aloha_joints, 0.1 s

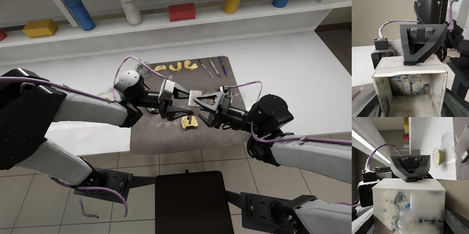R joints 31 93 26 65 -43 90, 268 -14 191, 27 96 -3, -3 -2 -100, 59. L joints -26 104 36 68 65 0, 271 7 187, -2 -100 0, -100 2 1, 58. Camera 55 -5 557, 41 12 -91, 15 -99 -7
[-0.455, 1.816, 0.629, 1.179, 1.132, -0.008, 0.65, 0.539, 1.629, 0.456, 1.138, -0.756, 1.574, 0.66]

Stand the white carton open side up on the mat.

[-0.453, 1.811, 0.623, 1.181, 1.116, -0.008, 0.63, 0.539, 1.629, 0.458, 1.152, -0.765, 1.578, 0.94]
